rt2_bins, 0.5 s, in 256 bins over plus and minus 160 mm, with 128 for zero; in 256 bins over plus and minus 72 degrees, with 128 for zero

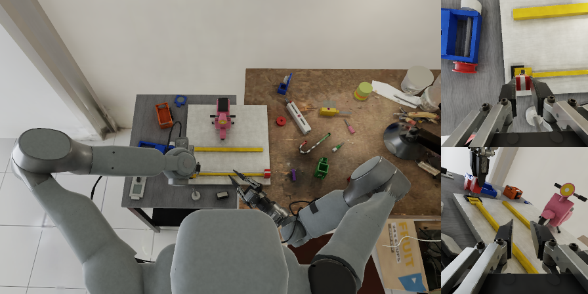R 395 -24 69, 73 68 -9, 64 -63 44, 26. L 409 136 67, 25 0 -97, -1 -100 -1, 18. Camera -7 4 1229, 40 2 -91, 1 -100 -1

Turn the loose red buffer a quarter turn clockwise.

0 128 128 128 128 128 128 189 131 127 120 128 128 128 255
